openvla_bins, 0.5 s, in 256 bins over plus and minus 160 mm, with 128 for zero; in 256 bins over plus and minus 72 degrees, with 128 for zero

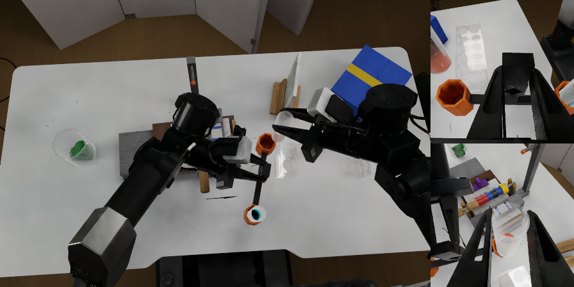R 123 -43 608, -80 -28 53, 46 -85 26, 29. L 90 53 656, 92 28 28, -20 94 -29, 26. Camera 895, 0 -30 -95

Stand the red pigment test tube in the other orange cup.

125 131 140 129 127 127 28 128 128 128 128 128 128 0
